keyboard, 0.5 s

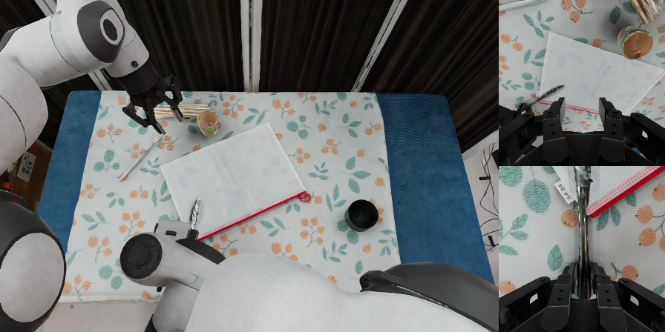R -167 853 73, 1 100 3, 99 0 -17, 18. L -189 671 386, 32 89 -32, 73 -2 68, 42. Camera 873, 0 93 38, 100 0 0

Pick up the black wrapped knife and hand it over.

R> d1 r35 s1 k1 x18 L> x1
